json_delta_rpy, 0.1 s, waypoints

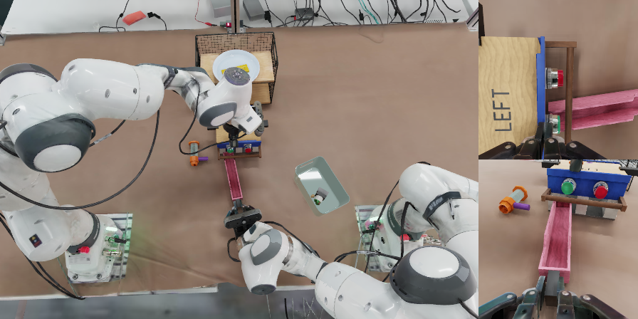R 90 16 18, 84 14 -53, 20 -98 6, 15. L 302 31 115, -3 5 -100, -100 -5 3, 0. Camera -185 17 1055, 40 -1 -91, -4 -100 -1

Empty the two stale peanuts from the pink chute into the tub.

{"right": {"position": {"x": 10.7, "y": -0.8, "z": 1.0}, "rotation": {"roll": 0.9, "pitch": -0.4, "yaw": -0.5}, "grip": 0.00}, "left": {"position": {"x": 0.3, "y": 1.1, "z": -8.0}, "rotation": {"roll": 0.6, "pitch": 0.2, "yaw": 0.2}, "grip": 0.00}}
